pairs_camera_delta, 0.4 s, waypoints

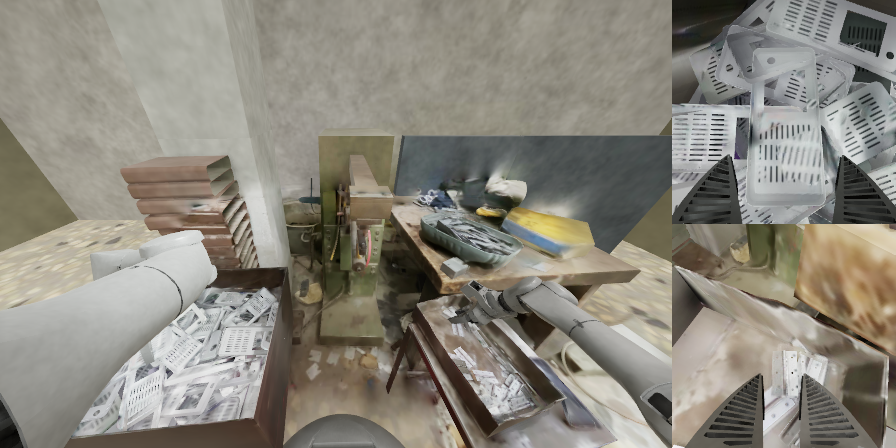R 494 383 798, -17 57 80, 81 -38 44, 44. L -624 400 652, -20 87 45, -57 -48 67, 119. Base. Camera 1405, 0 -86 -50

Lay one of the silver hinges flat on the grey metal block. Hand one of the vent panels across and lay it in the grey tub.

R: position x=-3 y=+7 z=+12 rotation rx=+0.3 ry=+0.0 rz=+0.3 grip=-1 | L: position x=-2 y=+14 z=+8 rotation rx=+0.0 ry=-0.1 rz=-0.2 grip=-2
